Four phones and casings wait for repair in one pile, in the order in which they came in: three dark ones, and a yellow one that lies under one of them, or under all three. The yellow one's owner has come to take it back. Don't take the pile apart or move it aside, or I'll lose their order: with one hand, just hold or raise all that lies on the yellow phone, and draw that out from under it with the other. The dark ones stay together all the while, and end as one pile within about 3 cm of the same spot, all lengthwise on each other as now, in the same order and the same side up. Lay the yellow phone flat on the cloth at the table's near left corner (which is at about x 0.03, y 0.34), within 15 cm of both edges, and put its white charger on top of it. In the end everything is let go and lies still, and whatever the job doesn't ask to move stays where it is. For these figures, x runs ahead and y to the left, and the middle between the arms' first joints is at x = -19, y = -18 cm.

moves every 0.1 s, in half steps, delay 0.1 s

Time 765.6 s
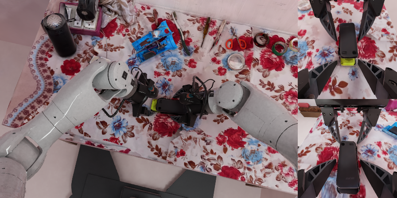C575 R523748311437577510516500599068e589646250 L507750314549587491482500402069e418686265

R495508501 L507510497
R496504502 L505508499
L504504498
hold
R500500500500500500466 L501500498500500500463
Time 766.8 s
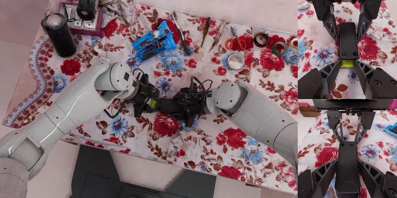C575 R522749311437577510516500599049e588646250 L508751314549587491482500402043e419686265

R502482501 L500490500
R503482499 L499490502
R502488501 L498492503
R500494500 L498496503
L498496503
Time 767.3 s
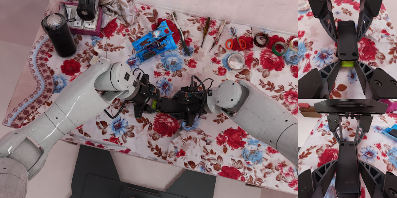C575 R522746311437577510516500599049e589645250 L508750313549587491482500402043e419686265

L498496503
L498498503
L500498504
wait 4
L487500502
L476498505
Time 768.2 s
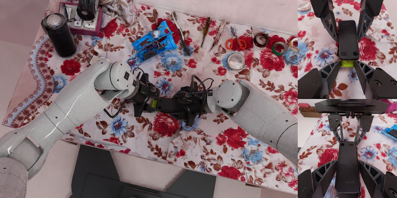C575 R522746311437577510516500599049e589645250 L508749314549587491482500402043e419686265

L479500504
L478502501
L475502499
L468502502
L473502503
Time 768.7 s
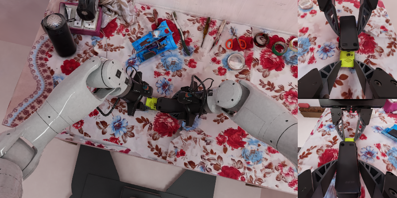C575 R522746311437577510516500599049e589645250 L502749315549587491482500402043e415685264

L472502504
L470502503
L468502502
L468502502e474486501
L473502503e476486502
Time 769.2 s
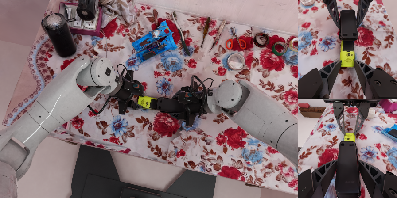C575 R522746311437577510516500599049e589645250 L495749316549586491482500402043e411683263

L469502505
L472500504
L469500505
L470502503
L470502503
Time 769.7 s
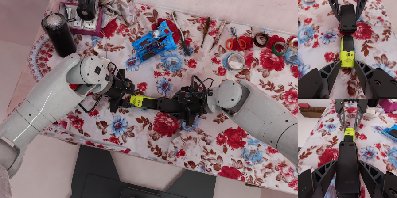C575 R522746311437577510516500599049e589645250 L488749318549587491482500402043e405681263

L479502499
L458480496
L435458492
L411446496
L407444492e423442480
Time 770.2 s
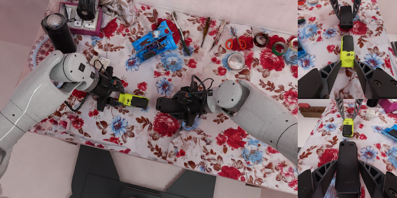C575 R522746311437577510516500599049e589645250 L477743318550586491482500402043e398677261

L425458493e436446486
L439472497
L471486494
L488496497
L500502496
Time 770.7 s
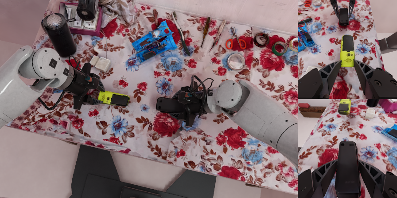C575 R522746311437577510516500599049e589645250 L463734317549587491483500402043e387668258

L499502497
L499502497
L499502497
L499502497
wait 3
L492506498e496496500
L469522493497504501490e487484499
L433540488493506503490e475466499
L393550488491502504490e464448497
L360548489491496504490e457434491
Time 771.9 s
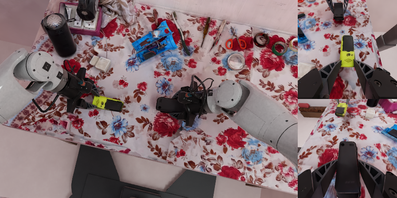C575 R522746311437577510516500599049e589645250 L455739314549586486478497402043e383663257

L331542491493488503490e455424485
L312528496498482503490e457420479
L299510497501476505490e461420475
L306492501506474506490e467426473
L325480501510476506490e476434474
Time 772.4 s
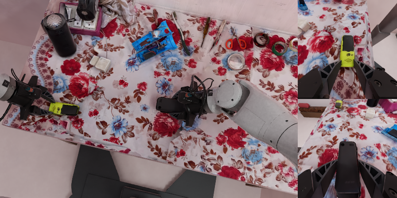C575 R522746311437577510516500599049e589645250 L414746311551585490490494401043e373645253

L360474501511478504490e482448475
L411480501507486504490e490468485
L462492501502494504490e497488493
L493496503
L500498504
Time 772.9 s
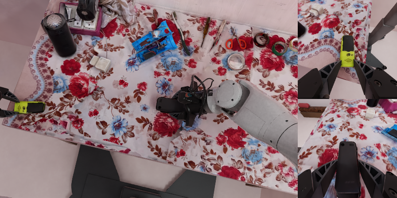C575 R522746311437577510516500599049e589645250 L390743310550587501502499400043e370636249

hold
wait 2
R500510500 L499512502
R500518500 L499524502
R500520500 L501528498
R498520499 L502528497
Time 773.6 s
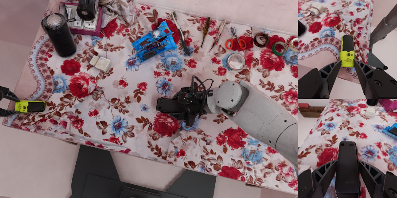C575 R522748311437577510517500599049e588646250 L390745311549587502503500400043e370637250

R498522499 L501528498
R498520499 L501524498
R500516500 L501518498
R501510498500500500514 L501510498498500499522
R499504497500500500514 L502506497498500499522
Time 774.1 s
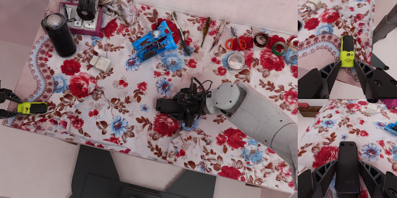C575 R522751311437577510517500599050e587648251 L390750311550587502503500400046e371641251

R499502497500500500511 L502504497500500500515
R501504498
hold
hold
hold
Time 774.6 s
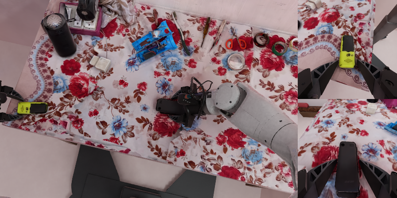C575 R522752311437577511517500599062e587648251 L390750311550587502503500400063e371641251

R504484498 L504478498
R511466497 L507456497
R522444499500500500507 L528428500502510508507
R527432497500500500507 L549414504506518517507
R527428497502500501508 L575408507509526520507
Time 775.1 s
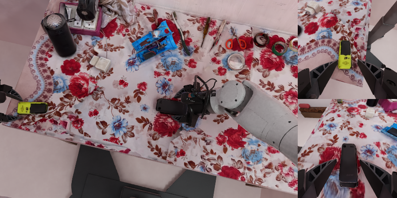C575 R525744310437577510516501599067e590644248 L394741309545589499499499400068e369634248

R527430497502500501505 L583412505507528523500
R517454499500502500505 L566438507507520516505
R508478502 L542462508506512506500
R500490500 L520480502502506504500
R502492501 L521482503502506504500
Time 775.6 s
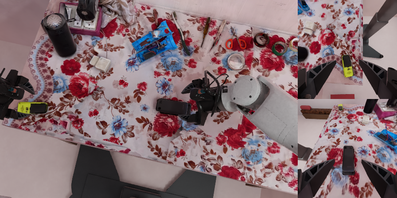C575 R529733309437577510517500599075e596637244 L408727309532595496482502402076e368627245

R502492501 L520484502502504504500
R503492502 L520486505502504504500
R503492502 L517488503502504504500
R502492501 L519488504503504502500
R501492503 L515488502502504501500
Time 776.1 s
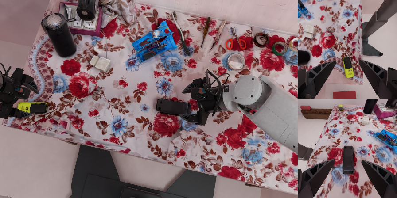C575 R530732309437577510517500599075e596636243 L411724309528596496479502402076e368627245

R501494503 L512490503502504501500
R501494503 L511490504
R502494501 L511492504502502501500
R502496501 L511492504
L512492503502504501500
